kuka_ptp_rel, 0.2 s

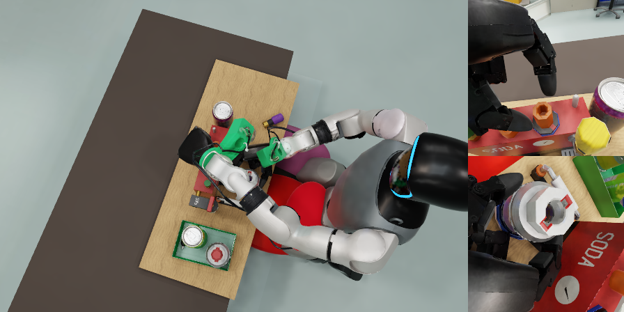R joints -23 -17 47 13 19 22 -17, 297 43 74, -10 86 -49, 99 12 1, 63, tips -1 48 136, -4 122 128, -42 41 60. L joints -64 12 -31 48 33 10 -29, 412 1 179, -14 -22 -97, -84 55 -1, 37, tips 3 -62 131, -1 -107 126, -42 -41 59. Camera 259 236 1110, 9 -24 -97, -93 -36 0

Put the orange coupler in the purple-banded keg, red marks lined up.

R: GRIP(19.2)
L: PTP_REL {A1 0.74, A2 -0.48, A3 -0.25, A4 0.03, A5 0.22, A6 0.07, A7 0.81}
L: GRIP(42.8)
